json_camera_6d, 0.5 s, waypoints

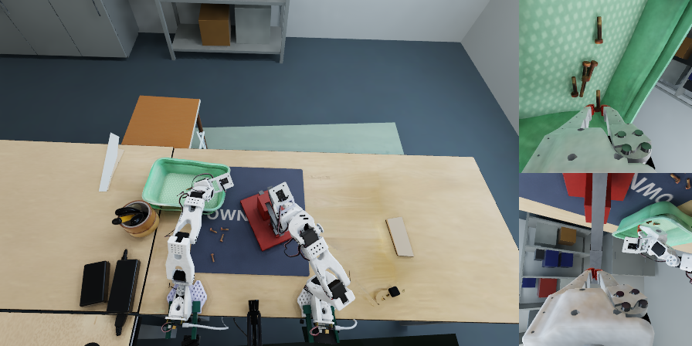R 39 88 734, -43 -37 83, -86 43 -26, 0. L -175 30 933, 6 -21 98, -31 -93 -19, 8. Camera 871, 2 -52 -85
{"right": {"position": [0.039, 0.088, 0.734], "rotation": [0.264, 0.824, 0.502, -0.864, 0.434, -0.258], "gripper": 0.000}, "left": {"position": [-0.175, 0.030, 0.933], "rotation": [-0.948, 0.296, 0.120, -0.315, -0.931, -0.186], "gripper": 0.008}}

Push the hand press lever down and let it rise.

{"right": {"position": [0.039, 0.088, 0.734], "rotation": [0.265, 0.825, 0.500, -0.864, 0.434, -0.258], "gripper": 0.000}, "left": {"position": [-0.177, 0.034, 0.949], "rotation": [-0.939, 0.333, 0.088, -0.341, -0.933, -0.112], "gripper": 0.021}}
